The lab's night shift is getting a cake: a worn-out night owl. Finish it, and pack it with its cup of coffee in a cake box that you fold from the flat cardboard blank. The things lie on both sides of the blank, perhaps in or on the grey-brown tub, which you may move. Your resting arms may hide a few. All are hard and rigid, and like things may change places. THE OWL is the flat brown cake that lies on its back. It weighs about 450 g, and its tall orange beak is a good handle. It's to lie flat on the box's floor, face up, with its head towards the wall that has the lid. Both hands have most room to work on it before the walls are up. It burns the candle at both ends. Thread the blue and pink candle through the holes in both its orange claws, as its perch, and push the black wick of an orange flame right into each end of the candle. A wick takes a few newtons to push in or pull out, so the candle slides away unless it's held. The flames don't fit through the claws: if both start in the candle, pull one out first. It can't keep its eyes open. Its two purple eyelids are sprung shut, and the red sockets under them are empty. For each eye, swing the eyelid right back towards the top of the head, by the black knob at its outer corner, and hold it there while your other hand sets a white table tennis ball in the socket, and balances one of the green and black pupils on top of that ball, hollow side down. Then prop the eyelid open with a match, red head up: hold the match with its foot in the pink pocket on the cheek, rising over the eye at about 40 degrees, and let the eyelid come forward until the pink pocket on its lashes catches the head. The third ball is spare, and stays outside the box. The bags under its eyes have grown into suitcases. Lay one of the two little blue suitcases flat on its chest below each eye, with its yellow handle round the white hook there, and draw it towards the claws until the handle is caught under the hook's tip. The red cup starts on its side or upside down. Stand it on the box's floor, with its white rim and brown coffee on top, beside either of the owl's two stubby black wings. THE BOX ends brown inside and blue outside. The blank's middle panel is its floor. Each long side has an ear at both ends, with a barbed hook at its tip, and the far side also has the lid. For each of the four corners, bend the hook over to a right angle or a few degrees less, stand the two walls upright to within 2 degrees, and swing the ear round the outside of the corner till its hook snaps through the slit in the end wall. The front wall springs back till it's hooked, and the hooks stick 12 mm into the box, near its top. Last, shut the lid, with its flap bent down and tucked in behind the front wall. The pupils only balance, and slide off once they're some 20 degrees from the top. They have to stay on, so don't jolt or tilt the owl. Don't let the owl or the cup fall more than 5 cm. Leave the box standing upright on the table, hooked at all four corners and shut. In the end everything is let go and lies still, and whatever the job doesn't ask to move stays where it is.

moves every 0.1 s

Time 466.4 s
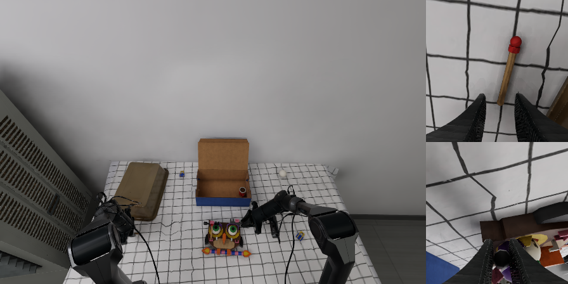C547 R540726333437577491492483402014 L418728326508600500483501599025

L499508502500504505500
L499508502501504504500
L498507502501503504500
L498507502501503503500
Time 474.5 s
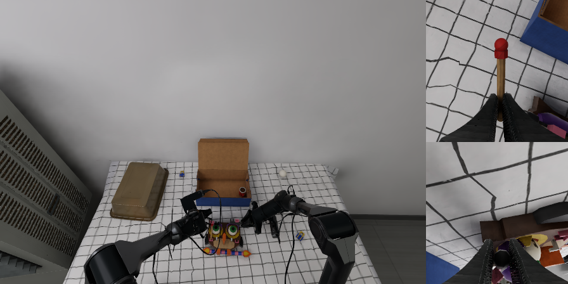C547 R540726333437577491492483402014 L487706333488589545592493538005

L547495500506515503500
L533495501505510502500
L533496499505510501500
L537497497506511501500
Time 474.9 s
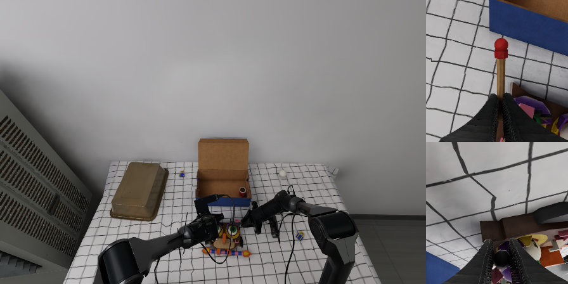C547 R540726333437577491492483402014 L498707332492587549596494526005

L545498495506513502500
L534497497505510501500
L534497495505510501500
L537499492505511501500
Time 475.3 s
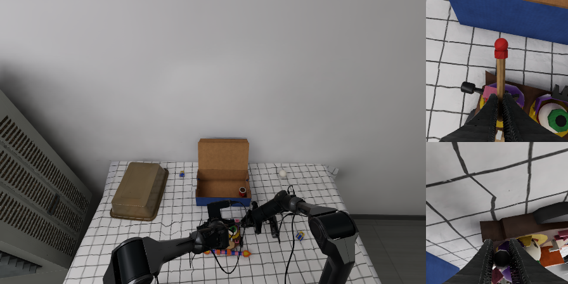C547 R540726333437577491492483402014 L509708329496585552599496514005

L544500490506512501500
L533499493505509500500
L532500491505509500500
L535502489505510500500
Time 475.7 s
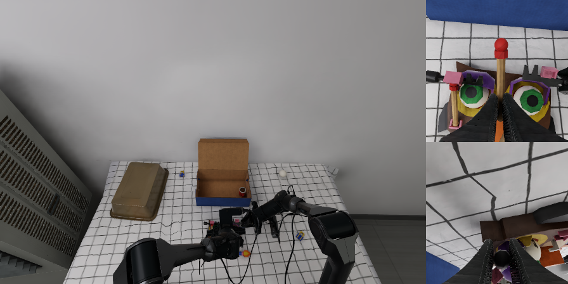C547 R540726333437577491492483402014 L519711325500583555600498504005

L541504486505511501500
L532501490504508500500
L527505492504507500500
L522508494504505500500
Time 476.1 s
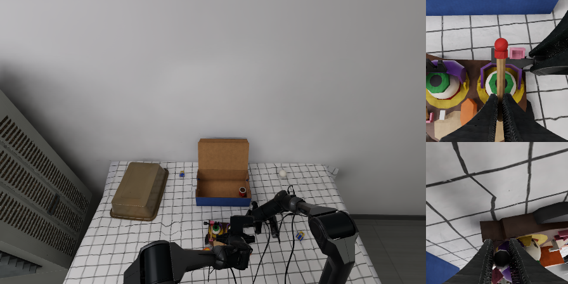C547 R540726333437577491492483402014 L528714321503582557600500495005

L520509494503505499500
L516509496502504499500
L513507499502503498500
L511507500502503497500
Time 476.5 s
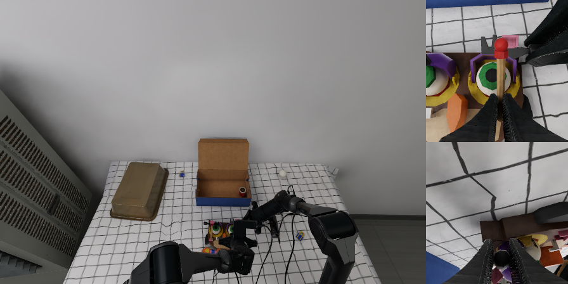C547 R540726333437577491492483402014 L530719320502581558600502494005

L511502500502503497500
L509502499501503497500
L507504499501502498500
L506506499501502498500
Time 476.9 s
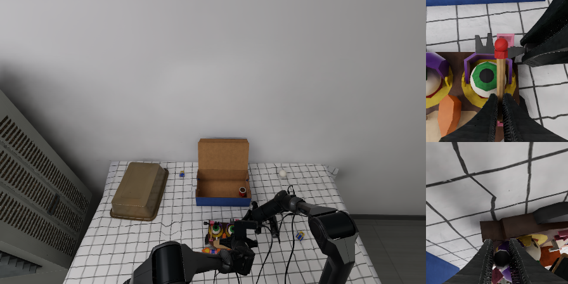C547 R540726333437577491492483402014 L531721320503581559600501493005

L505507500
L505506500
L506503500
L506501500
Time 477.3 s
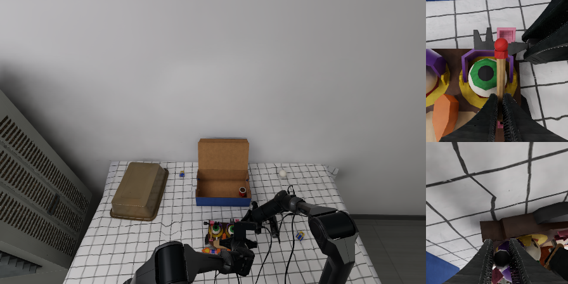C547 R540726333437577491492483402014 L531723320503581559600501493005

L505499500
L505498500
L505498500
L505498500
L505498500
L505498500
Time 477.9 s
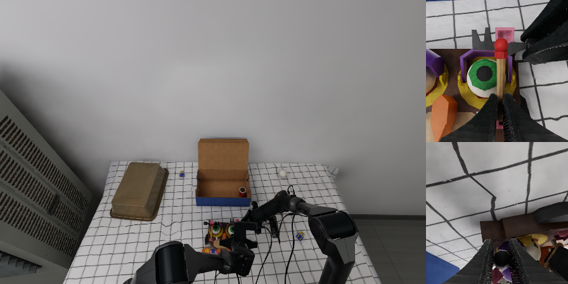C547 R540726333437577491492483402014 L531723320504581559600500493005

L504498500
L503499499
L502499499
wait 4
L502500497
L502501496
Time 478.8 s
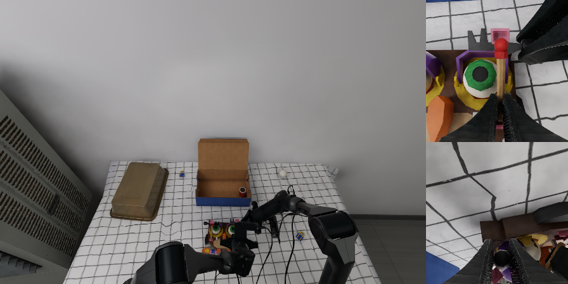C547 R540726333437577491492483402014 L532723320505580559600499492005

L502502496
L501503497
L500505498
L500506499
